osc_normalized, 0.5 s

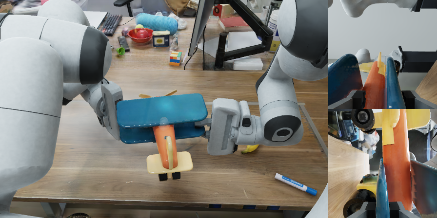R 437 -68 170, 5 100 -1, 1 1 100, 13. L 447 143 177, -77 -63 1, -1 0 -100, 42. Camera -151 19 736, 77 2 -64, 2 -100 0

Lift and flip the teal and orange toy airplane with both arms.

[0.000, 0.002, -0.002, 0.000, 0.000, 0.000, 1.00, 0.212, 0.176, 0.004, -0.003, -0.010, -0.009, -0.13]
